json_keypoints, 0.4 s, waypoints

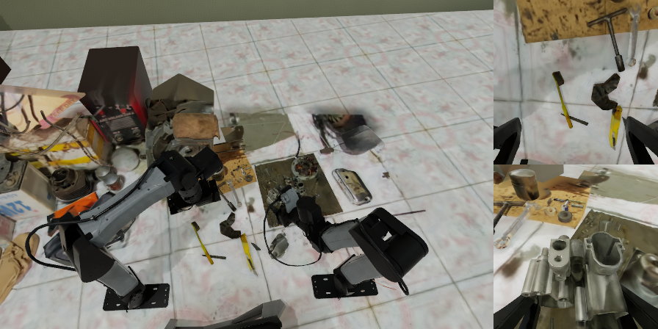R 285 -149 48, 76 48 -44, 56 -83 6, 68. L 224 120 192, 17 3 -98, 26 -97 1, 98. Camera -151 -30 929, 57 -1 -82, -5 -100 -2
{"right": {"points": [194.3, -206.8, 101.6, 260.7, -112.9, 45.6, 310.0, -186.1, 51.1]}, "left": {"points": [203.3, 116.7, 310.4, 239.0, 63.6, 193.1, 208.8, 177.3, 191.4]}}

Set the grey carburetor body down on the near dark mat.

{"right": {"points": [190.7, -209.3, 91.8, 265.2, -128.7, 36.3, 295.9, -173.2, 39.3]}, "left": {"points": [206.1, 120.6, 310.2, 244.0, 69.4, 192.6, 213.8, 183.3, 192.4]}}
